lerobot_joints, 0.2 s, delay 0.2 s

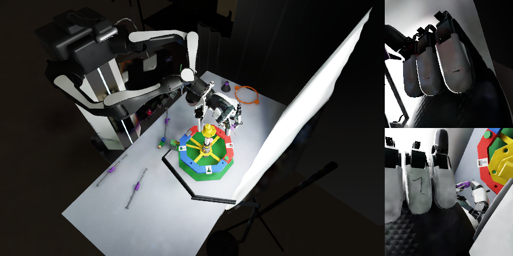R joints 9 -123 105 -54 -62 -78, 569 91 330, 28 -57 -77, -77 -61 17, 90, tips 35 125 70, 36 9 77, 23 74 8, 39 72 -5, 53 72 -17. L joints 20 -70 65 -81 -75 119, 577 239 187, 71 -39 -59, 67 64 38, 13, tips 31 -92 69, 31 -52 72, 20 -74 9, 32 -73 -5, 47 -73 -20. Camera 792 -290 1024, -36 40 -84, 74 67 0
{"right_j1.pos": 9.4, "right_j2.pos": -123.1, "right_j3.pos": 104.8, "right_j4.pos": -53.7, "right_j5.pos": -62.0, "right_j6.pos": -78.1, "right_grip.pos": 95, "right_thumb_x.pos": 35.3, "right_thumb_y.pos": 125.0, "right_thumb_z.pos": 69.7, "right_index_x.pos": 36.1, "right_index_y.pos": 9.1, "right_index_z.pos": 77.3, "right_middle_x.pos": 23.3, "right_middle_y.pos": 73.7, "right_middle_z.pos": 8.1, "right_ring_x.pos": 38.7, "right_ring_y.pos": 71.9, "right_ring_z.pos": -4.9, "right_little_x.pos": 52.6, "right_little_y.pos": 72.3, "right_little_z.pos": -16.8, "left_j1.pos": 19.6, "left_j2.pos": -69.7, "left_j3.pos": 65.3, "left_j4.pos": -80.9, "left_j5.pos": -75.4, "left_j6.pos": 118.9, "left_grip.pos": 14, "left_thumb_x.pos": 31.2, "left_thumb_y.pos": -92.3, "left_thumb_z.pos": 69.2, "left_index_x.pos": 30.8, "left_index_y.pos": -51.8, "left_index_z.pos": 71.5, "left_middle_x.pos": 19.5, "left_middle_y.pos": -73.8, "left_middle_z.pos": 8.9, "left_ring_x.pos": 32.2, "left_ring_y.pos": -72.9, "left_ring_z.pos": -4.6, "left_little_x.pos": 47.3, "left_little_y.pos": -72.7, "left_little_z.pos": -19.9}

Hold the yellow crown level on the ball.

{"right_j1.pos": 9.4, "right_j2.pos": -123.1, "right_j3.pos": 104.8, "right_j4.pos": -53.7, "right_j5.pos": -62.0, "right_j6.pos": -78.1, "right_grip.pos": 100, "right_thumb_x.pos": 35.3, "right_thumb_y.pos": 124.9, "right_thumb_z.pos": 69.7, "right_index_x.pos": 36.2, "right_index_y.pos": 9.4, "right_index_z.pos": 77.3, "right_middle_x.pos": 23.3, "right_middle_y.pos": 73.7, "right_middle_z.pos": 8.1, "right_ring_x.pos": 38.7, "right_ring_y.pos": 71.9, "right_ring_z.pos": -4.9, "right_little_x.pos": 52.6, "right_little_y.pos": 72.3, "right_little_z.pos": -16.9, "left_j1.pos": 17.3, "left_j2.pos": -73.8, "left_j3.pos": 65.9, "left_j4.pos": -80.1, "left_j5.pos": -77.9, "left_j6.pos": 116.5, "left_grip.pos": 0, "left_thumb_x.pos": 31.2, "left_thumb_y.pos": -92.6, "left_thumb_z.pos": 69.3, "left_index_x.pos": 30.8, "left_index_y.pos": -51.9, "left_index_z.pos": 71.5, "left_middle_x.pos": 19.5, "left_middle_y.pos": -73.8, "left_middle_z.pos": 8.9, "left_ring_x.pos": 32.1, "left_ring_y.pos": -72.9, "left_ring_z.pos": -4.7, "left_little_x.pos": 47.3, "left_little_y.pos": -72.7, "left_little_z.pos": -19.9}
